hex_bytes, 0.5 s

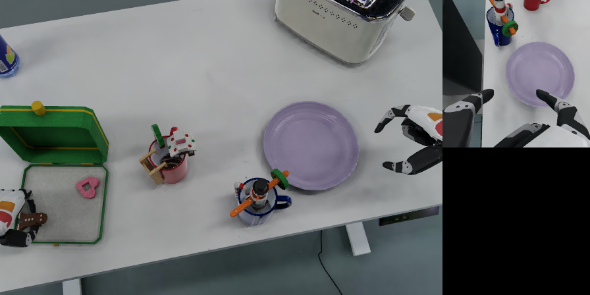R 281 765 309, -67 74 -5, -13 -4 99, 55, tips -7 93 205, -9 170 212, -16 119 145, -37 124 145, -55 128 144. L -372 924 217, 26 97 2, -6 0 100, 27, tips -16 120 184, -11 175 185, 1 134 131, 21 141 129, 39 150 128. Camera 948, 0 93 37, 100 0 0

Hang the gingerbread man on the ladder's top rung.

8008008008008008006DA8008008008008008008008008008008008008008008007A37FB6F18067F280FFFF80081E7FA8027EC7F8800800800800800800800800800
